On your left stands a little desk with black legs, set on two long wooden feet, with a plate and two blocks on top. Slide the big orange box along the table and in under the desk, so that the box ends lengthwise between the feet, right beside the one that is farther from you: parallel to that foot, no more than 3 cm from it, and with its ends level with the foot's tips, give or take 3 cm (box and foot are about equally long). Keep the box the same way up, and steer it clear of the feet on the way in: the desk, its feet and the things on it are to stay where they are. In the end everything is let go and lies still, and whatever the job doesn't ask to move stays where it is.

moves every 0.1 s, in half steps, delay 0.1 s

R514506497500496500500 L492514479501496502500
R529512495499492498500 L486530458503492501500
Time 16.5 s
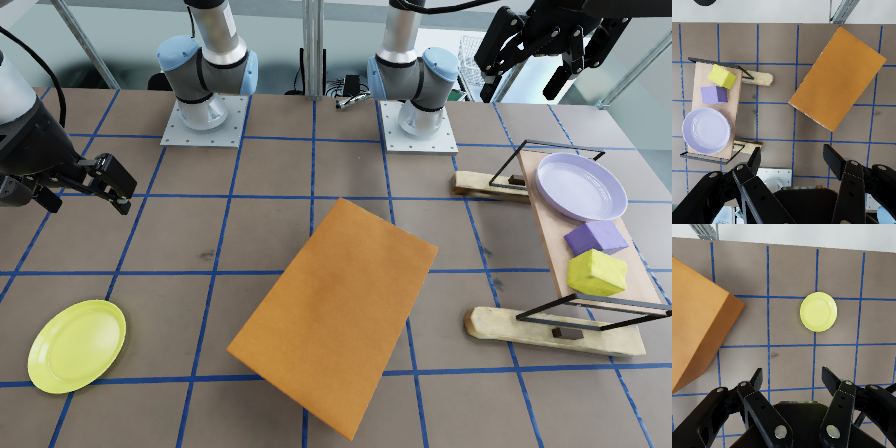C559 R416594303492600498400492497087 L566561333505600494400505494087

R555526489496484497500 L473558418504486503500
R577538484496478496500 L460582384504480504500
R595546480495472494500 L450602358507474505500
R606552479495468494500 L444614342508470507500
R610556479495466494500 L441622335508468507500
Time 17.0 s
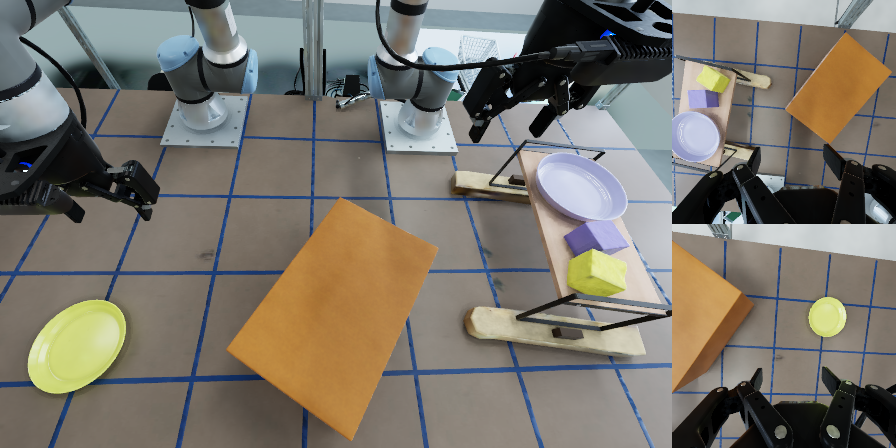C559 R426599301494600495401494487087 L561572318503600497401503484087

R612558478495464494500 L440626333509466509500
R612562478494462492500 L440628333509464509500
R612564478494460492500 L440630333511462508500
R612566478493458490500 L441634335512460510500
R612568478493456490500 L441636335512458510500
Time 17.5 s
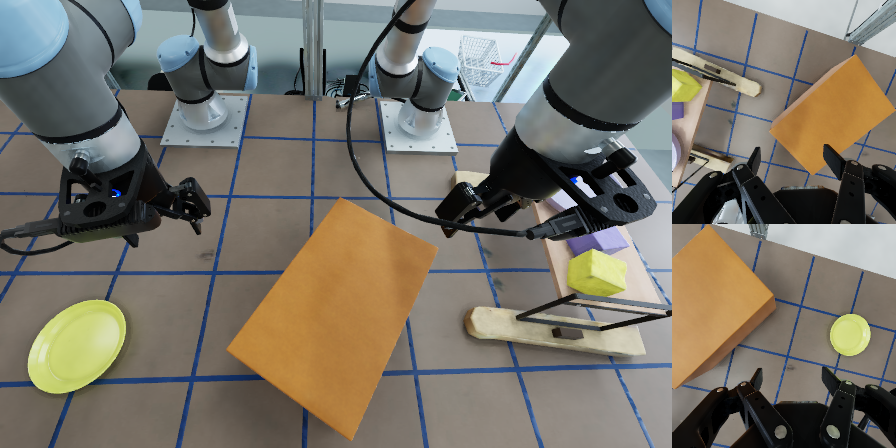C559 R443607298499600491405497468087 L552591293499600502406500466087

R610572479491452491500 L442640339512454510500
R608576480490448489500 L443642341514450511500
R607584481490442489500 L445646344515446513500
R605590482489438487500 L445652349518440513500
R595600484488430486500 L450656364519432515500
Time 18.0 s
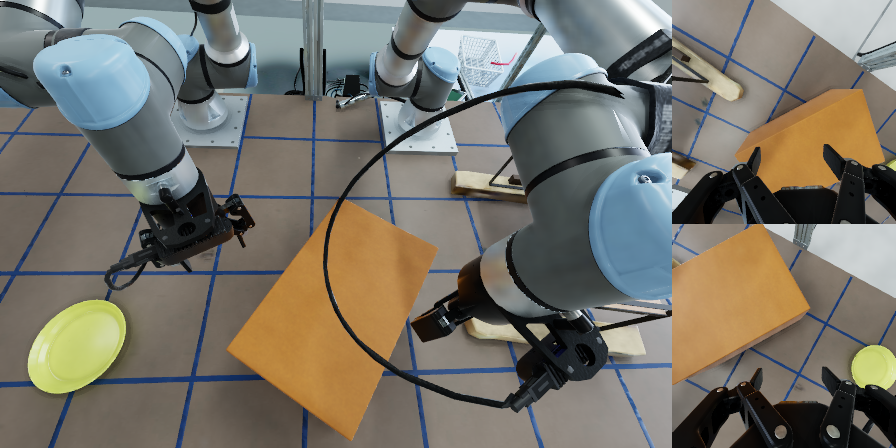C559 R459619295508599488417499444087 L544612268492599508418498443087

R586608484486422485500 L453660378521424516500
R564598489488426486500 L465638410519430515500
R546586493488434486500 L476614438518436513500
R528560497491452491500 L487578464513454509500
R514540497495470494500 L494548479508470507500
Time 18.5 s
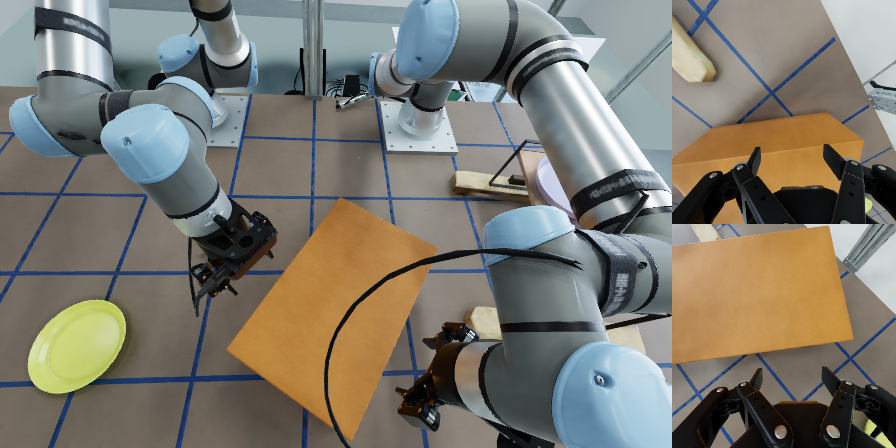C559 R470633293520597487442501418087 L538632254480597513443499418087

R506522499496484497500 L496526488504484504500
R504512498499492498500 L499514494502492504500
R502506499 L500506496
R500504500 L501504497
hold
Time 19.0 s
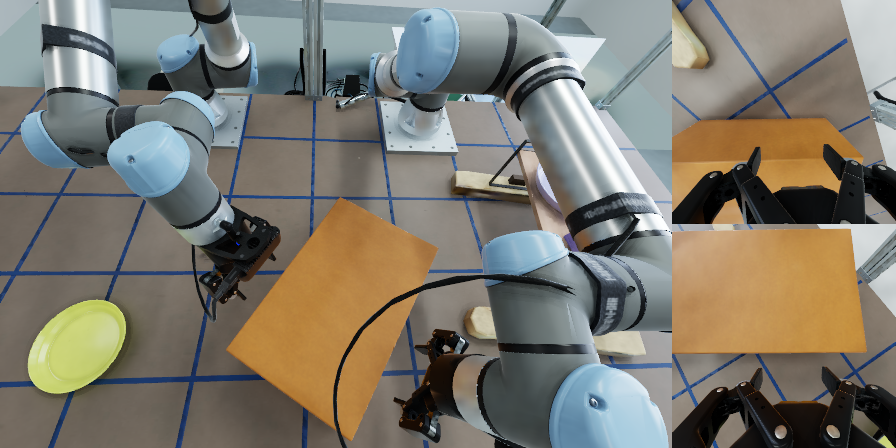C559 R470635293522597487449500414087 L538635252477597513449500414087

hold
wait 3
R500514500 L498514501
R498530501 L496530502
R497548499 L494548501
R497562499 L490562503
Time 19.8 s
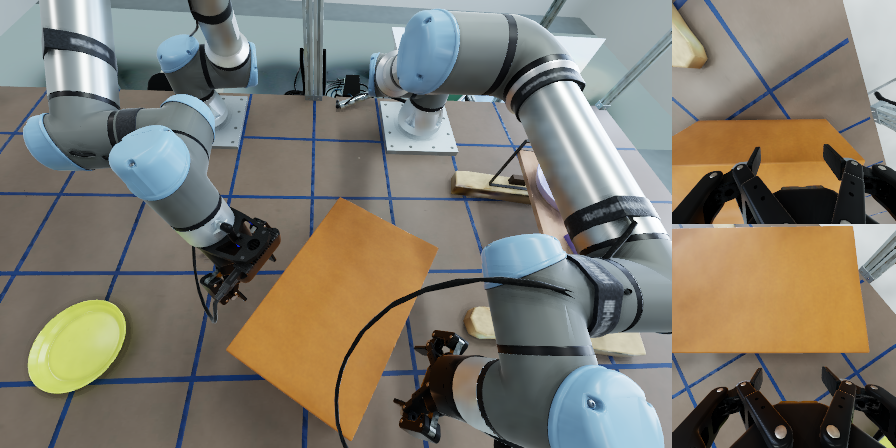C559 R470638293522597487449500414087 L538638252477596513449500414087

R502568495 L487568504
R506570495 L481570507
R513562491 L478562509
R519554488 L475552512
R522540487 L473538513
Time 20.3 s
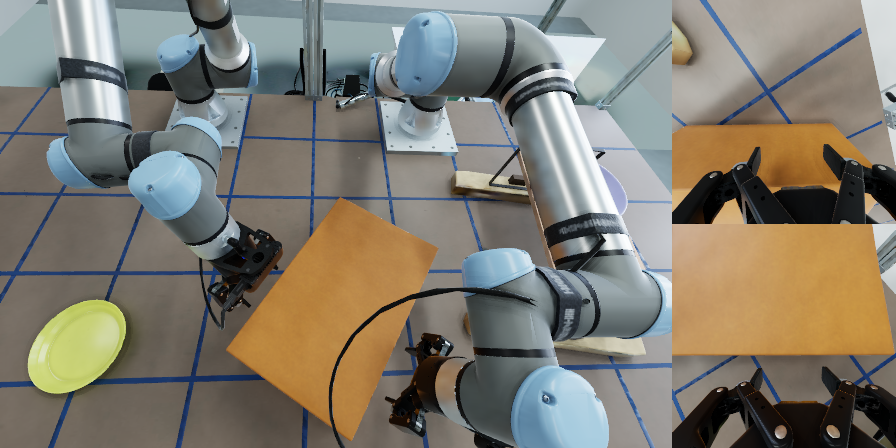C559 R471648292522597487448500414087 L536648253477597513449500414087

R524528486 L472528516
R523516484 L474516515
R524508486 L475508512
R517504489 L482498509
R512500492 L487496504
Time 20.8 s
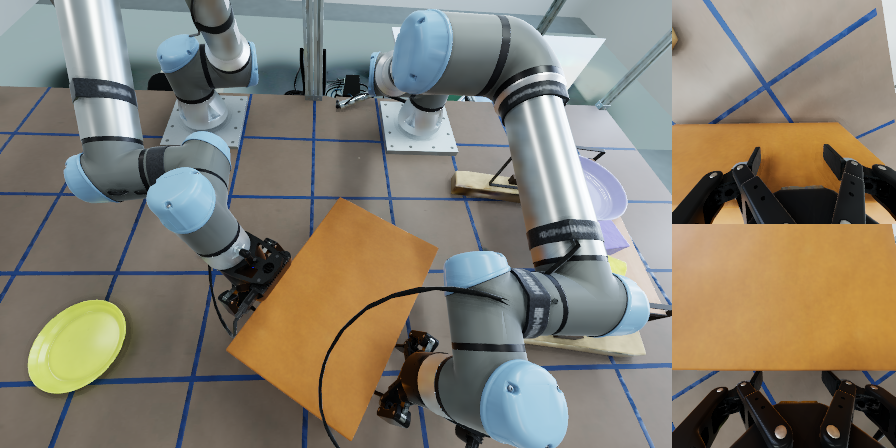C559 R474651290522597487448501414087 L532652255477596514449500414087

R509500496 L492494502
R505498497 L494494501
R504498498 L494494501
R504498498 L494494501
R504498498 L496494500
R504498498 L496494502
R504498498 L496496502
R504498498 L496496502
R504496498 L496496502
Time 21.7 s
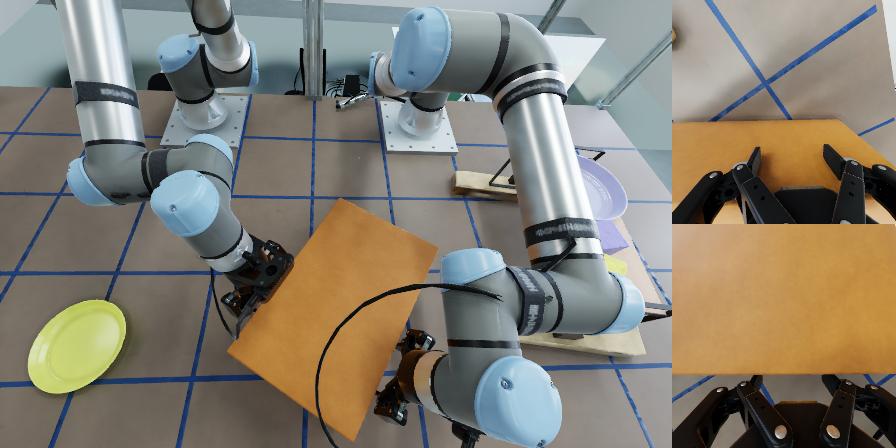C559 R475652289522597487448501414087 L532651255477597513449500414087

R504496498 L496498502
R507496514500506500500 L494496505500506500500
R512496528500510500500 L492496511500510500500
R517496556498520501500 L486496521500520500500
R524494580497526499500 L480498532500528500500
R534494613497538499500 L471498546500540500500
R541494636497546499500 L463498556500548500500
R550492654497554499500 L455498567502556499500
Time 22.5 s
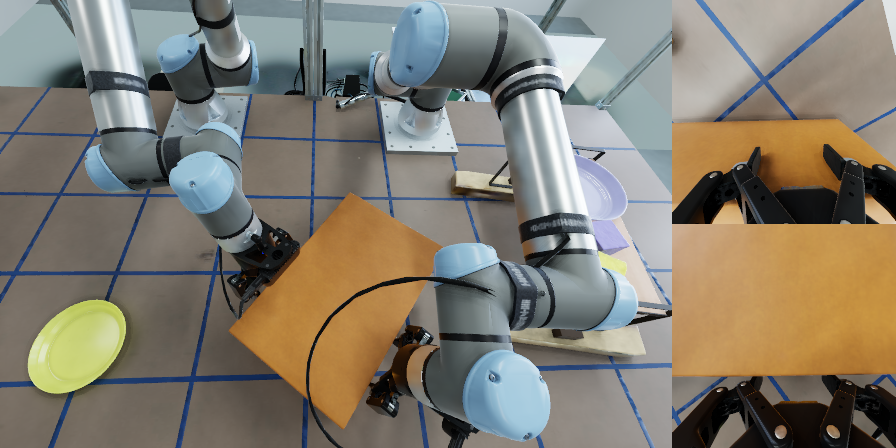C559 R477652301520597485437500422088 L529651259480597516438500422087

R554492663497558499500 L450498574502560499500
R558492667497562499500 L445498583502562499500
R562492670497564499500 L442498589500564500500
R566492668497566499500 L438500595500566500500
R569492667497566499500 L433500600500568500500
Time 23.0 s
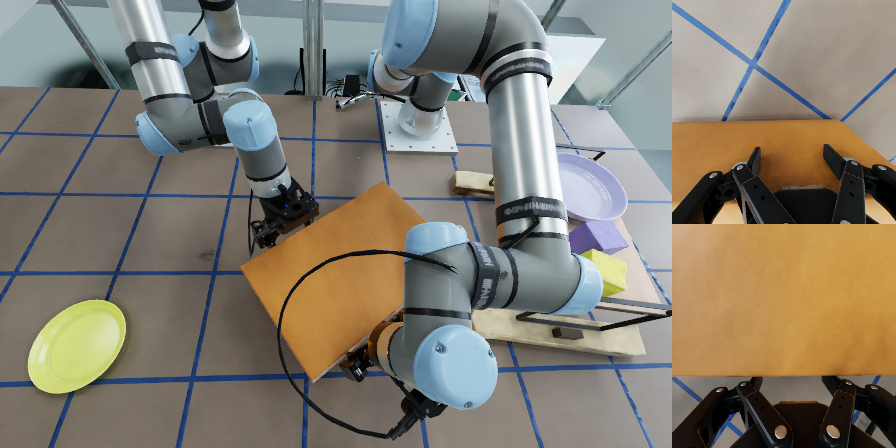C559 R486652326513597479416500446088 L522651271486597521416500445087

R573490665497568499500 L431500608500568500500
R576490663497568499500 L429500613502570499500
R580490661497570499500 L424500622503572501500
R583490660497572499500 L422500630503572501500
R579492646497568499500 L425500629503568501500
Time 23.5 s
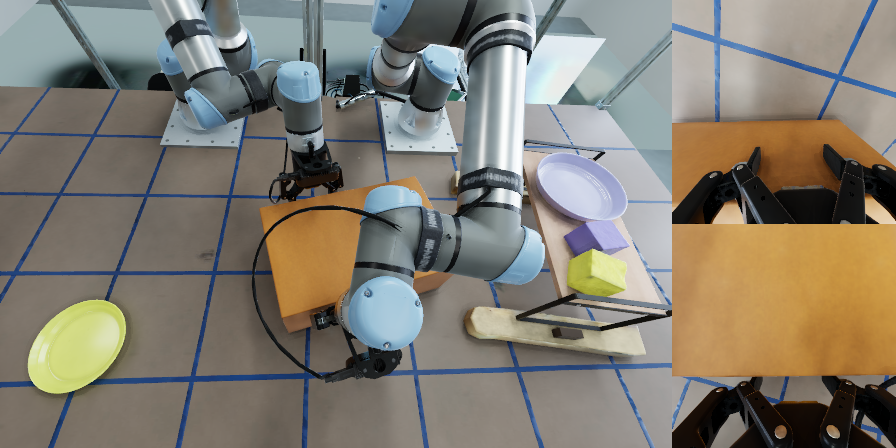C559 R497652352505597476402500479088 L511651287495597525402500479087

R572492632497564499500 L430500624500564500500
R560492604497552499500 L443498606500552500500
R550492582497542499500 L456498587500544500500
R533494553497528499500 L472498561500530500500
R522496531497518499500 L483500538500518500500
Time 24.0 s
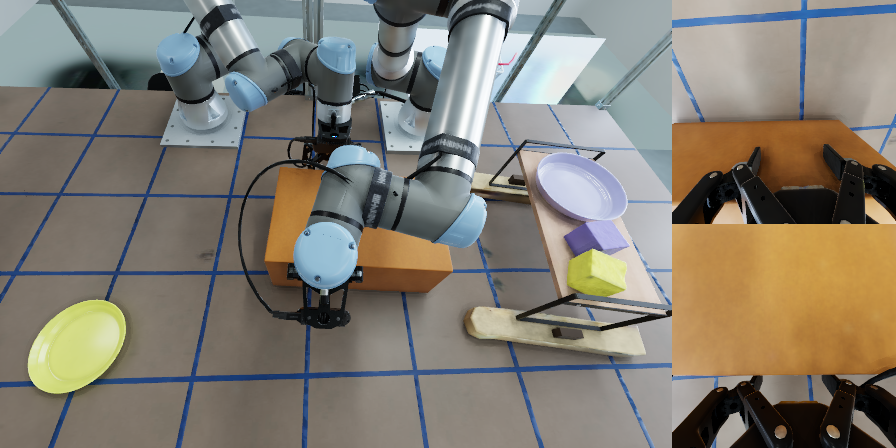C559 R507651369498597475400500507087 L502651303502597526400500507087

R512496514498510501500 L490500521500510500500
R507496505 L496500511
R503496501 L498500505
R502496499
R502496499
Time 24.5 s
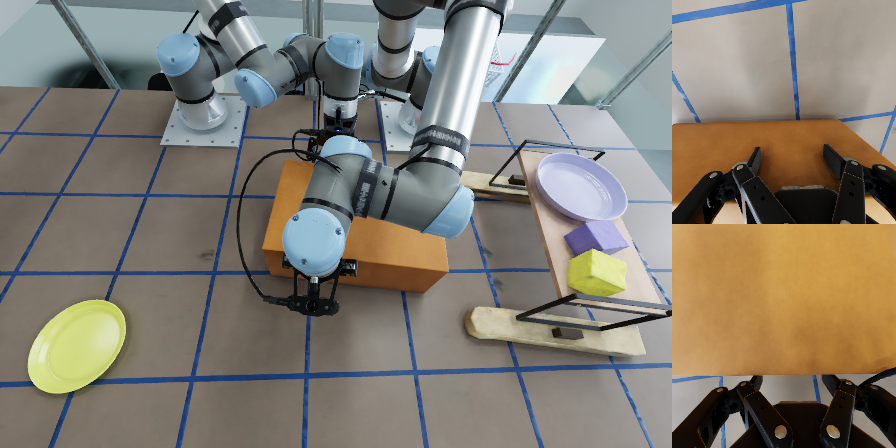C559 R508651371497597475401500512088 L500651306503597525401500511087

R501496497
R501496497
R502478504499498498500 L502490495
R501460511499494498500 L501480488
R495422522496486497500 L503456479
R490390534496480496500 L504434467
R468362543493466495500 L512404461497500499500
R448344548493454495500 L519380457496500500500
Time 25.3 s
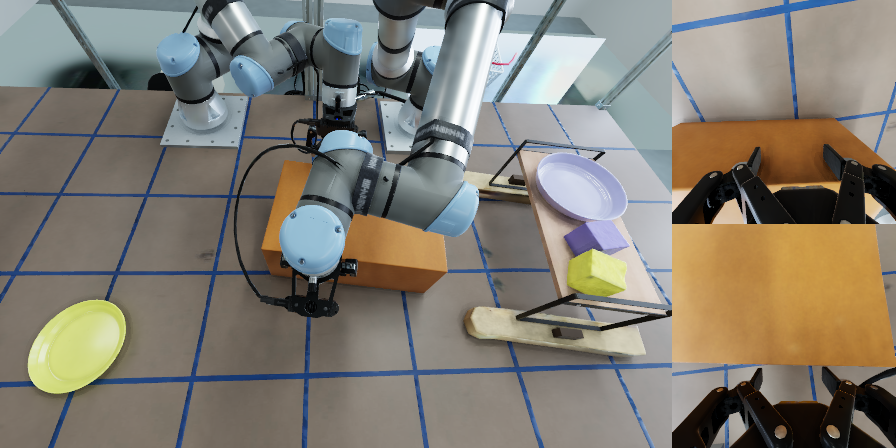C559 R507642374499596473400501506087 L500645303503597525401500512087

R417346539492440493500 L534354461491500500500
R393352528489428492500 L546332466487500502500
R375376508488420490500 L562324476485500501500
R366398491487416491500 L575322485485500501500
R364428469486412489500 L589326494483500502500
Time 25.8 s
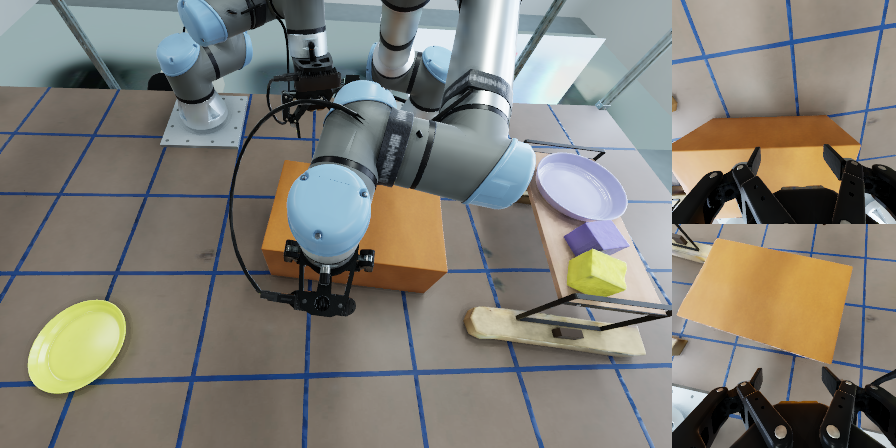C559 R493620378513595472404504471087 L506622298502598520401500512087

R365450453486412489500 L599330502483500502500
R372474436486412489500 L614336508483500502500
R379492422483412488500 L622342513483500502500
R392514408483412488500 L638352517483500502500
R403532399485414487500 L648362520483500502500
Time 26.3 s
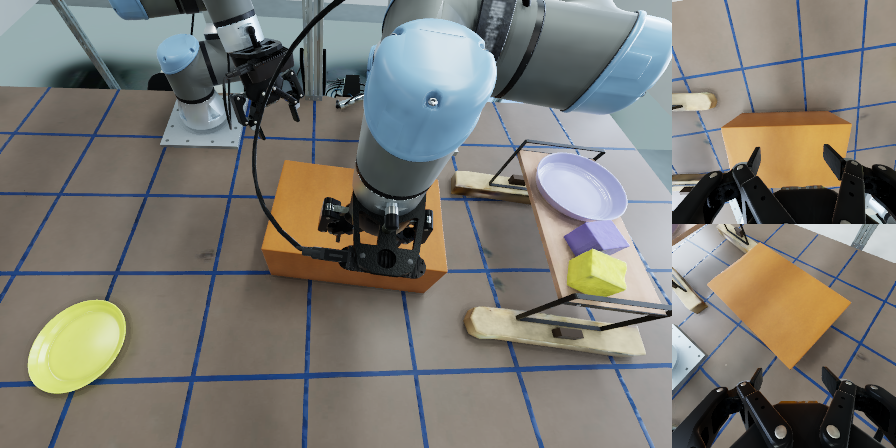C559 R473615369531592476428506431087 L522597299501599511401500512087

R423554393486416489500 L662374520483500502500
R439574390486420489500 L671386520485498501500
R460596393488426488500 L680402520487498502500
R478612397488432490500 L688414519489500501500
R500636411489440492500 L695432515491500500500
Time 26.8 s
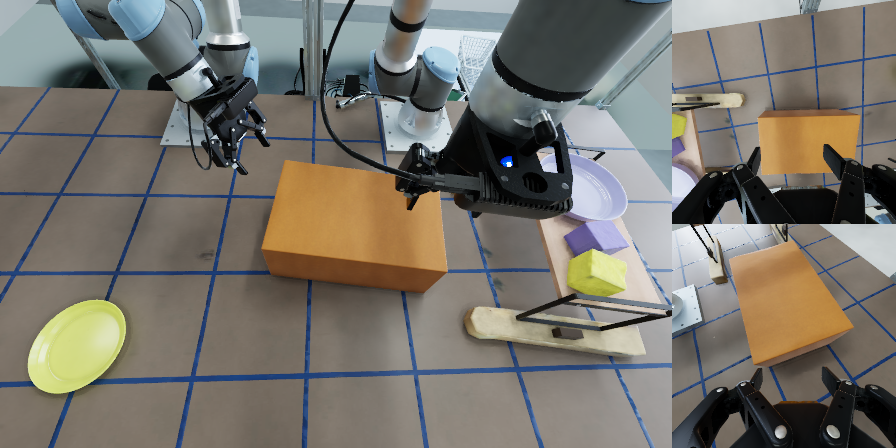C559 R464626353544589486463504407087 L547580302500600503401500511087

R518654424490446494500 L699446511494500501500
R527646446493458495500 L676464509
R533634463494468496500 L652476505
R527594478496478497500 L606486503
R519560488496486497500 L568494502
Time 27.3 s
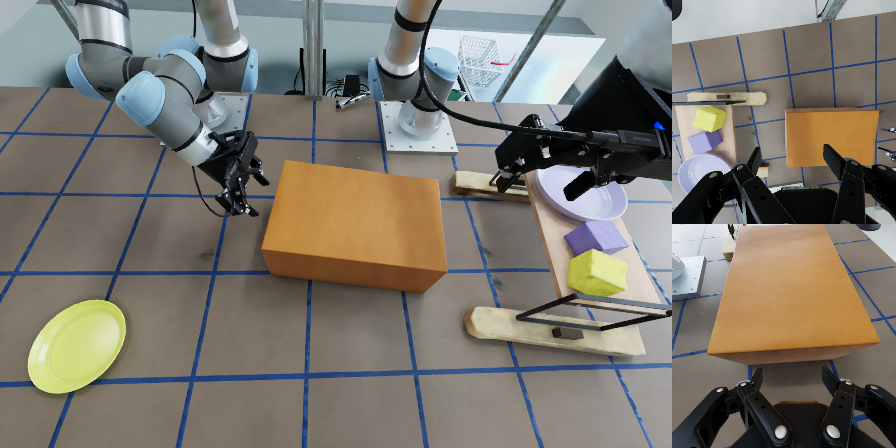C559 R466647343549587494486501401087 L573573303500600501401500512087

R512534496499492498500 L538496501
R506516499 L519498502
R504508500 L510500502
L505500502
hold
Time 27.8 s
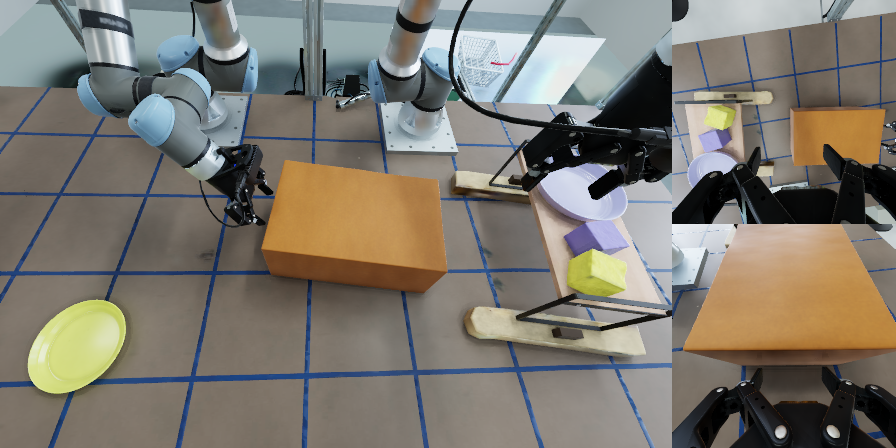C559 R468651343550587495489500401087 L577573303500600500401500512087

hold
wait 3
R505498497
R512498496
R518498496
R522500496
